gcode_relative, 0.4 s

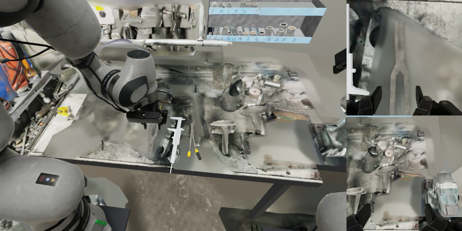R 355 -376 391, 48 1 -88, 0 -100 -1, 89. L 402 187 41, -1 0 -100, -5 100 0, 58. Camera -103 2 704, 65 12 -75, 13 -99 -4

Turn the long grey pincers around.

T1 G91 G1 X0.0 Y0.0 Z0.0 A0.0 B0.0 C0.0 S88.9
T2 G91 G1 X-0.2 Y-0.4 Z-19.5 A0.0 B0.0 C0.0 S54.1
